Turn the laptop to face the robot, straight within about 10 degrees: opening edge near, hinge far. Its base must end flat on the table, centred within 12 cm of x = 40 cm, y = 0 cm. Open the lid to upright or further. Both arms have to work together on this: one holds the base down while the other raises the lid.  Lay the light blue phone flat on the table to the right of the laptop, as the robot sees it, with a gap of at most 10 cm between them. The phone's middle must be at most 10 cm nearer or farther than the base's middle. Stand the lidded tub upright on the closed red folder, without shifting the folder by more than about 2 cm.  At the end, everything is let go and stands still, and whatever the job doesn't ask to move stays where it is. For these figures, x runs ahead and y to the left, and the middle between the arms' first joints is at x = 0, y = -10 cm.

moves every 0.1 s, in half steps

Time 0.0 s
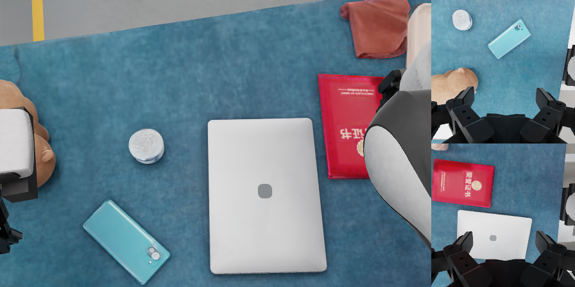C568 R561652308501600499514498401085e578566193 L437650290501600500518500402085e456566173

R479512506
R455524514
R436536519
R437536522
R444530521
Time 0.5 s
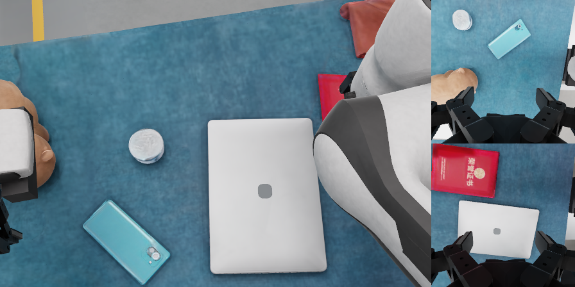C568 R549659312501600499515499401085e577563201 L437650290501600500518500402085e456566173

R442528520
R438532520
R437532522
R439532522
R440532520
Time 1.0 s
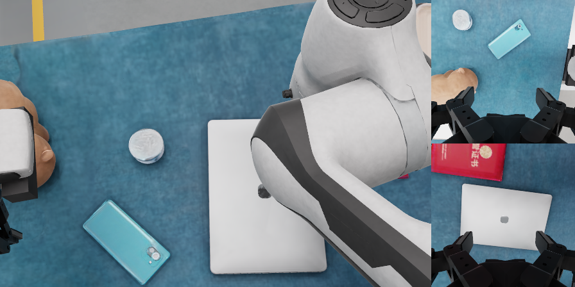C568 R533667317501600499515499401085e573559214 L437650290501600500518500402085e456566173

R438532520
R438532520
R437532522
R440534520
R440534520502500500500
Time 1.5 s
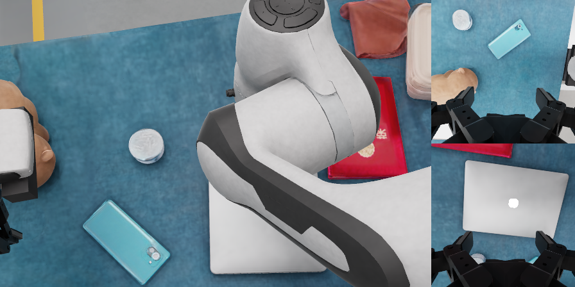C568 R517676321500600499515499401085e567558229 L437650290501600500518500402085e456566173

R439532522
R439532522
R439532522
R439532522
R440532520
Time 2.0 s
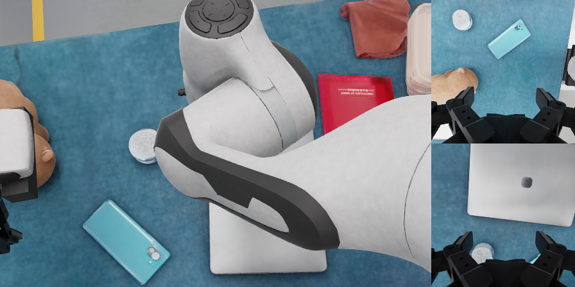C568 R501684326500600499515499401085e561561244 L437650290501600500518500402085e456566173

R438534520
R439534522
R439534522
R439532522
R439534522
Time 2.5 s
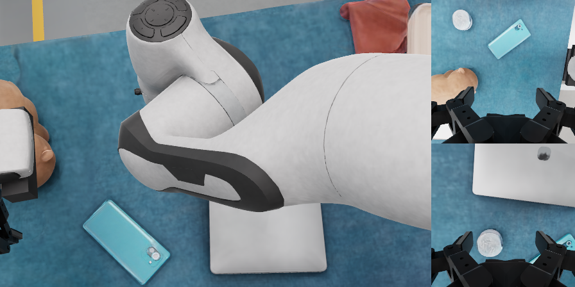C568 R486693331500600499515499401085e554567258 L437650290501600500518500402085e456566173

R439536522
R446538519
R454536518
R463530514
R469524513
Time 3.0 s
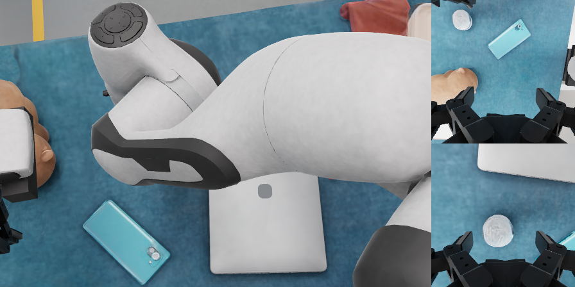C568 R474701334500600499515499401085e547574268 L437650290501600500518500402085e456566173

R480516509
R484514507
R487514506
R487516506
R489514506
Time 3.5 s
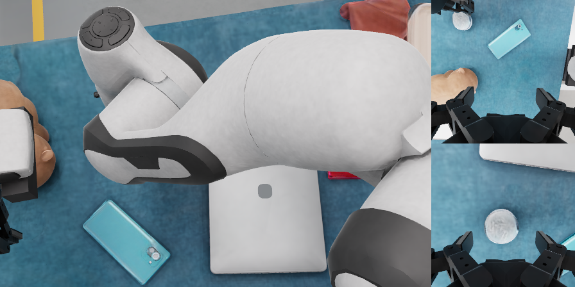C568 R470705336500600499515499401085e544577272 L437650290501600500518500402085e456566173

R491512507
R489510506
R489512504
R491510503
R497504504
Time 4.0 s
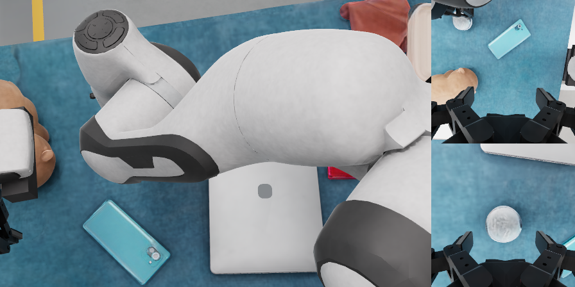C568 R468707336500600499515499401085e542580273 L437650290501600500518500402085e456566173

hold
hold
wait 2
R500532498
R501562496
R498554498
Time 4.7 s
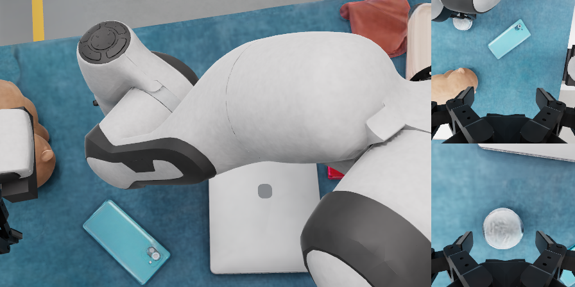C568 R468715336501600499515499401085e540582276 L437650290501600500518500402085e456566173

R498540502
R499530504
R500546500
R498552500
R497522504502500502460
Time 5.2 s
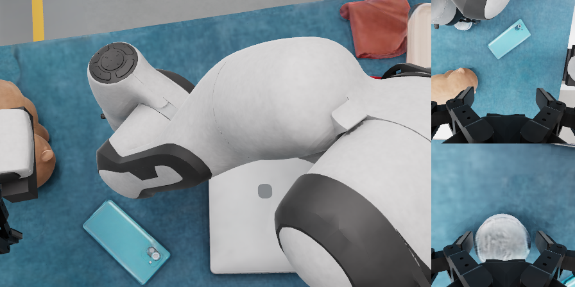C568 R468725336501600499515499401083e537588280 L437650290501600500518500402085e456566173

R497500504502500502460
R500494502502500500460
R502500498500500500460
R502502498500500500460
R502502498500500500460
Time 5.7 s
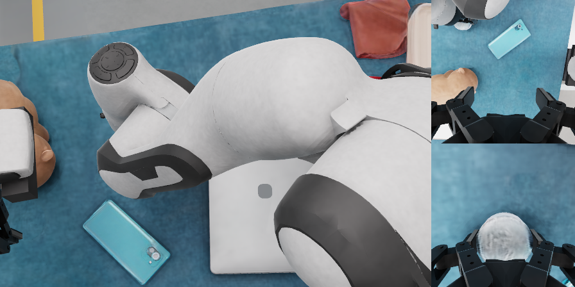C568 R467725336500600500515500401065e537588280 L437650290501600500518500402085e456566173

R502502498500500500460
hold
hold
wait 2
R502470500
R502438500
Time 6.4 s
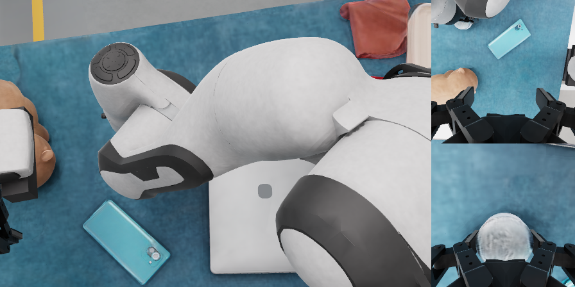C568 R468722336500600500514500401064e538587279 L437650290501600500518500402085e456566173

R512420502
R520428500
R514468500
R502492500
R492500499
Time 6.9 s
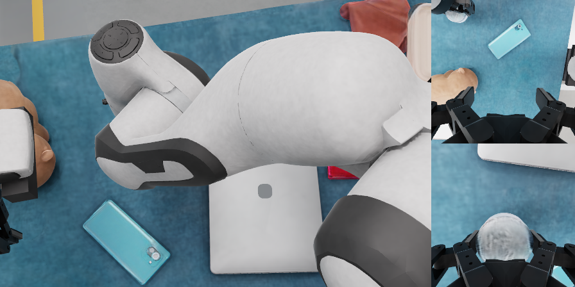C568 R471712336500600500515500401064e543580274 L437650290501600500518500402085e456566173

R494498501
R495494503
R495496503
R498496502
hold
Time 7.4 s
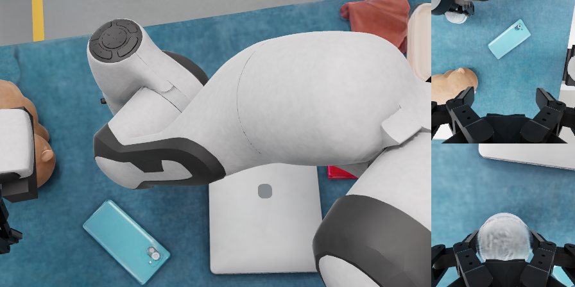C568 R471711337500600500515500401064e543579274 L437650290501600500518500402085e456566173

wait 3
R526498503
R554498505
R576498509
R574498509
R568498506
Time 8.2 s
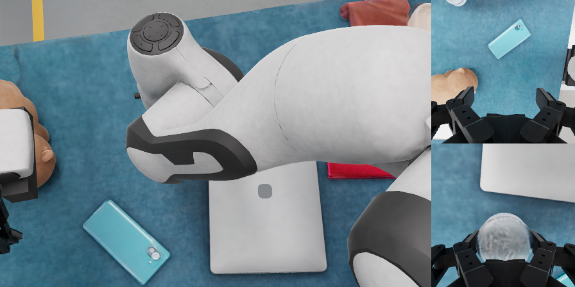C568 R486711338500600500515500401064e548576272 L437650290501600500518500402085e456566173

R538498503
R542498503
R550500505
R576498507
R550498507
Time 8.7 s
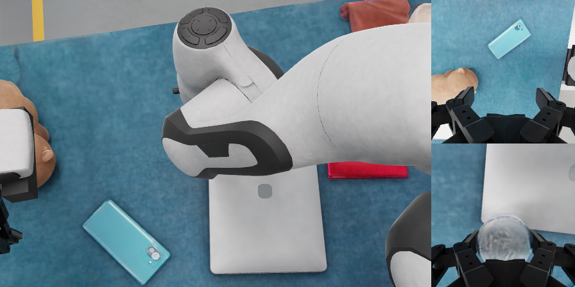C568 R500710340500600500514500401064e554572269 L437650290501600500518500402085e456566173

R540498503
R546498502
R576496509
R552498507
R538500503
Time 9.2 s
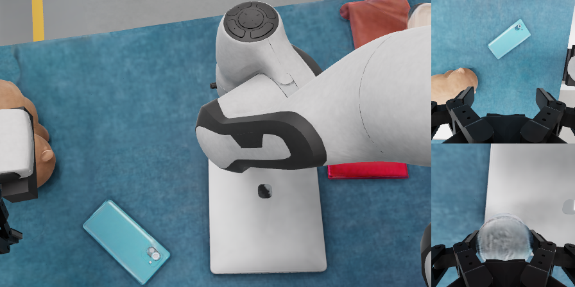C568 R513709342500600500515500401064e559570267 L437650290501600500518500402085e456566173

R546498502
R576496509
R551498509
R538500503
R544500502
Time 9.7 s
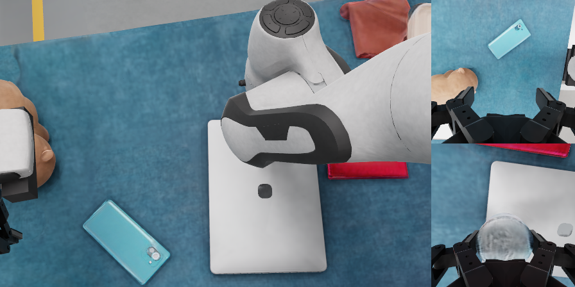C568 R526709343500600500515500401064e562568265 L437650290501600500518500402085e456566173

R576498509
R552498507
R538498505
R546498504
R578496509
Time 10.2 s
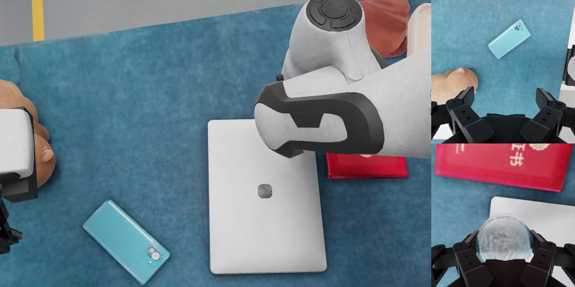C568 R542708345500600500515500401064e566567264 L437650290501600500518500402085e456566173

R552498505
R538498503
R544498504
R578498509
R552500507
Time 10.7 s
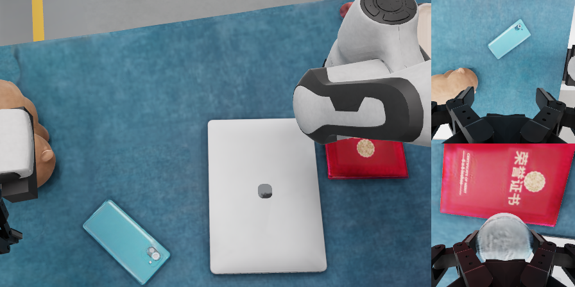C568 R557708347500600500514500401064e571566263 L437650290501600500518500402085e456566173

R538500505
R544500506
R576500509
R552502505
R528520505
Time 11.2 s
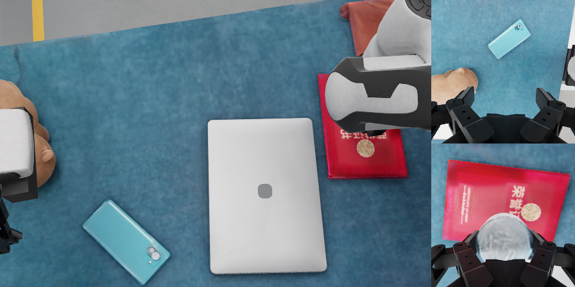C568 R569708348500600500515500401064e574566263 L437650290501600500518500402085e456566173

R521536506
R539542507
R535528508
R513520506
R501522504
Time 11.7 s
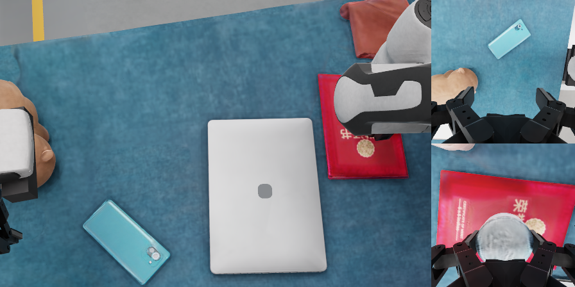C568 R575715348499600500515500401064e576569269 L437650290501600500518500402085e456566173

R504528503
R506522503
R506510503
R502510502
R502514502
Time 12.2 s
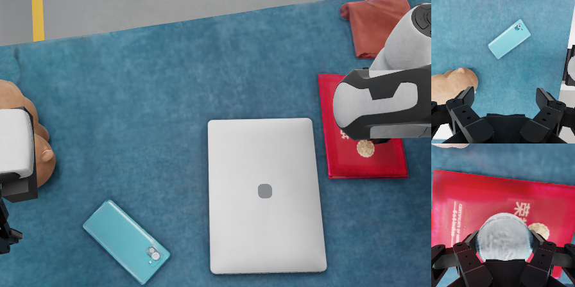C568 R576720348499600500515500401064e576571272 L437650290501600500518500402085e456566173

R501518504
R501516504
R499508504500500500521
R500504502500500500521
R502502502500502498521
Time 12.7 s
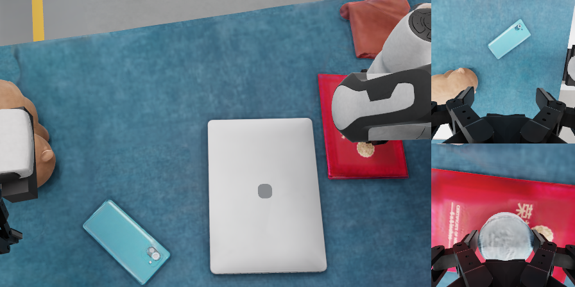C568 R576722349499600500515500401070e577573274 L437650290501600500518500402085e456566173

R500502500500502498515
R500502500500500500507
hold
hold
hold
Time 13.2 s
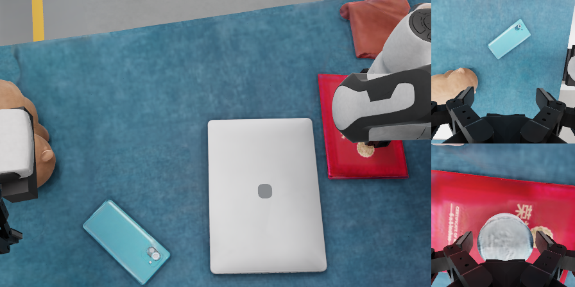C568 R576722348499600500514500401085e577573274 L437650290501600500518500402085e456566173

hold
hold
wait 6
R500472500 L506520501500508498500
R500442500 L514540500498518498500
R489428480501500496500 L522560504499524496500
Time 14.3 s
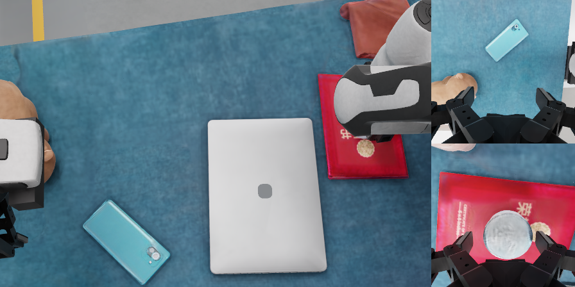C568 R576715349500600500514500401085e576570270 L439655290502600499509499400085e455566174

R477438459503502492500 L521562506499524496500
R473464455504504490500 L517550505501520496500
R472482452506504489500 L516546503501520496500
R472492448506504487500 L518548503501522496500
R462500437509504485500 L520556503499522496500
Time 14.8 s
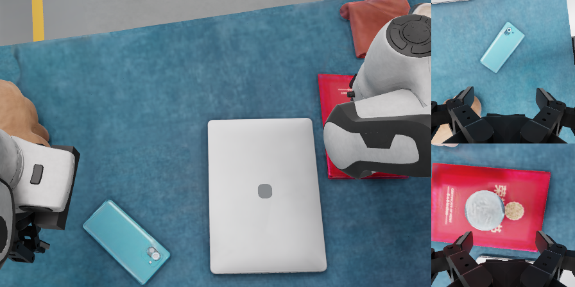C568 R568708337509600504511503401085e572563256 L444668290504600498488498401085e451563180

R458496436509506485500 L519556505499522496500
R466494441509506485500 L519552505501522496500
R468494442508504487500 L517552505501522496500
R464496439508504487500 L520556503499522496500
R462496439509506485500 L519556505499522494500
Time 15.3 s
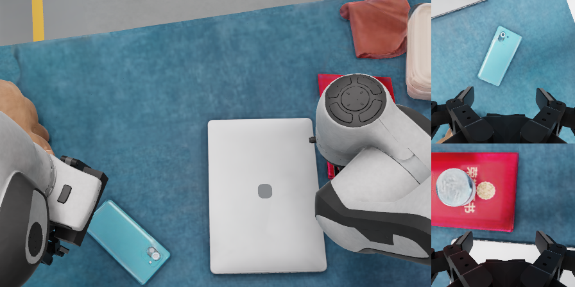C568 R557707322521597511507510401085e569560245 L449683291507600495467498405085e448560191

R464496439507506485500 L519552505501522494500
R464494441509506485500 L518552503501522496500
R466494441509506485500 L520554503499522496500
R464494439509504485500 L519554505499522496500
R464496439506504487500 L517554505499520496500
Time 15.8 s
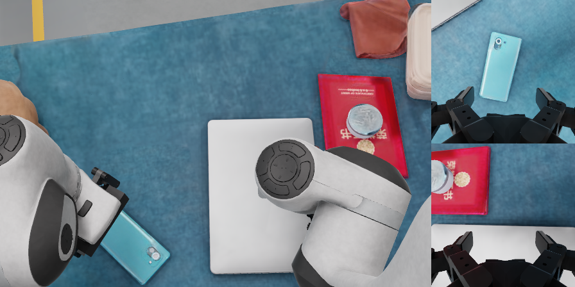C568 R547707306533593516504515401085e566559236 L453697291509599493448498414085e447558206

R464496441508506487500 L517550505501520496500
R464496441509506485500 L519550505501522496500
R465502443508504487500 L515540505501516496500
R470504450506504489500 L510528504498510498500
R479508460503504492500 L505516505500508498500
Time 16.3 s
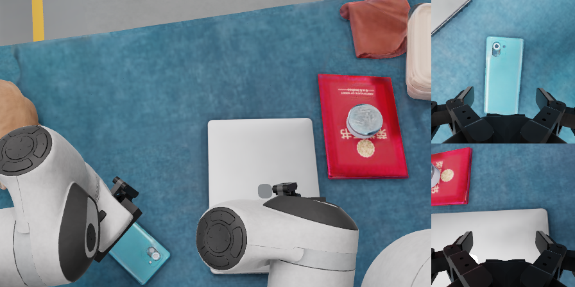C568 R538707292543588520502521402085e563559231 L457707291510599491436499423085e448559218

R481506468503504492500 L506514503500506498500
R487504480 L506512503
R491504484 L502506502
R492508486
R492508486
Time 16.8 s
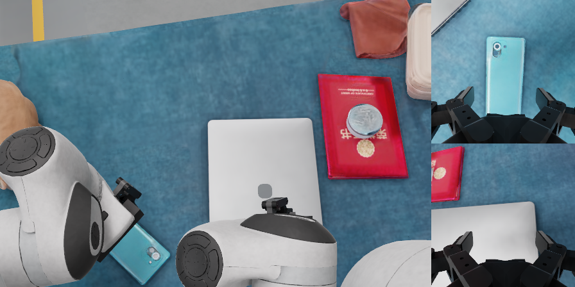C568 R535709287545587521501522403085e561559232 L457708292511599491435500424085e449559221

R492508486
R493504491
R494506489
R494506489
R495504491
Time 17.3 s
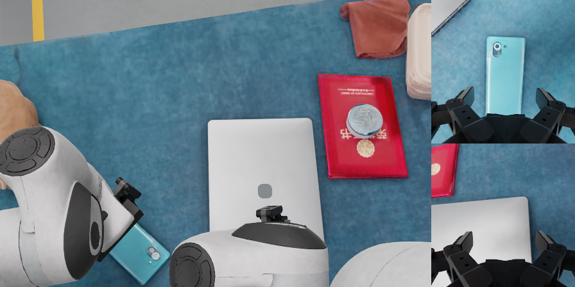C568 R533710284545587521501522403085e559559233 L457708292511599491435500424085e449559221

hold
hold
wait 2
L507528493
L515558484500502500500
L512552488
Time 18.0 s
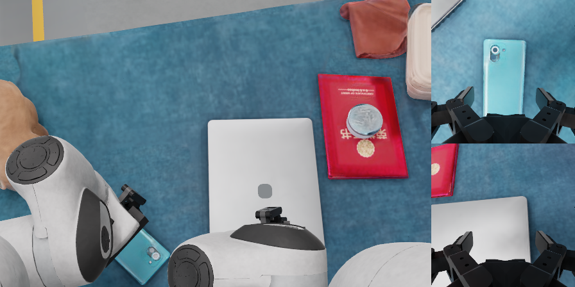C568 R532711284545587521501522403085e559559234 L459715290511599490434499425085e451561228

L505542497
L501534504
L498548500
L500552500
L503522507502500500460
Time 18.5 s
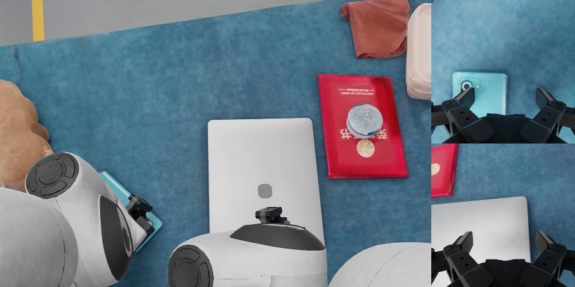C568 R532711284545587521501523403085e559559234 L460726290510599491434500425084e455565240

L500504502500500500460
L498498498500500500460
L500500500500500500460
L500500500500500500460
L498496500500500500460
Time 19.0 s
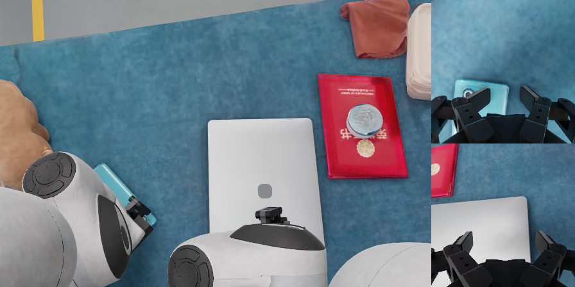C568 R532710284545587521501523403085e559559234 L459725290511599491434500425041e455565240

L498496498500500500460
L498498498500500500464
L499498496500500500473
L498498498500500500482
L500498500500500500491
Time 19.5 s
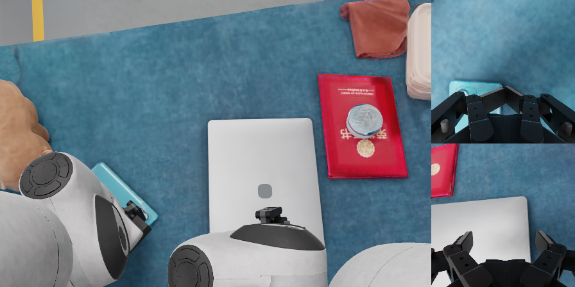C568 R532710284545587521501523403085e559559234 L459724290511599491434501425001e455564239

hold
hold
hold
hold
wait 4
L500476500500500500540
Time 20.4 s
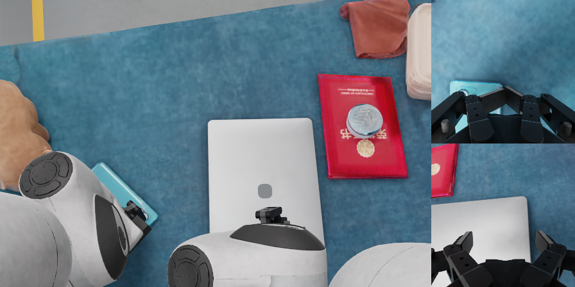C568 R532710284545587521501523403085e559559234 L459724290511599491434501425001e454564238

L500452502500500500540
L493440519503500505540
L486450536505502507540
L483472550505504509540
L485480550505502507540
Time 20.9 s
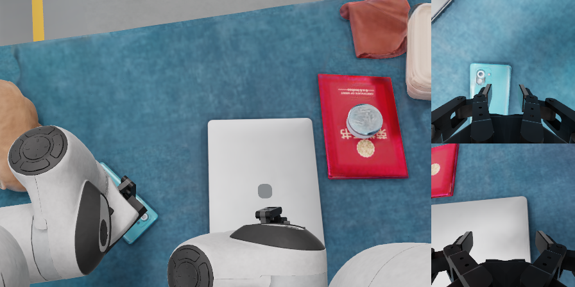C568 R532710284545587521501523403085e559559234 L456712298507600495433501426041e450561228

L487486542505502507540
L489492530503502507533
L492496523501500504524
L492496521501500504522
L493496519502502502513
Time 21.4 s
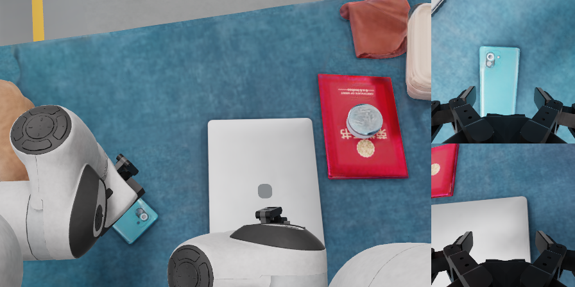C568 R533710284545587521501523403085e559559234 L454709305502600498432500427082e450561229

L495496517502502502505
L495498515
L496498513502500502500
L493498515
L495498515501502504500
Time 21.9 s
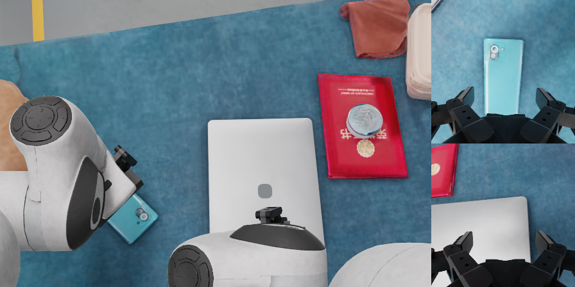C568 R533710284545587521501523403085e559559234 L453708308501600500431500427085e450561229

L496500510
L499502506
hold
hold
hold
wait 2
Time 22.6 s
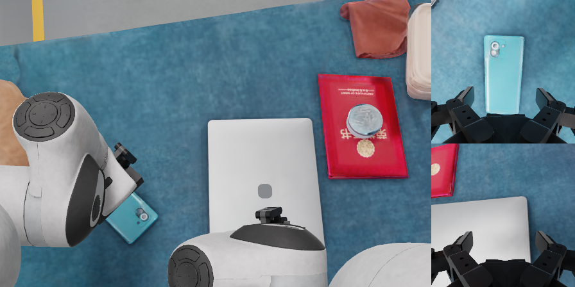C568 R533710284545587521501523403085e559559234 L453708309499600499431499428085e450561230

hold
hold
hold
hold
L502522500
L502544500
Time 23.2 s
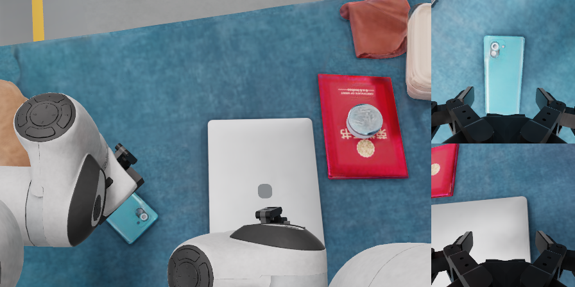C568 R533710284545587521501523403085e559559234 L453710309500600499431499428085e451562233

L502562502
L503564505
L503548505
L502536502
L500528502
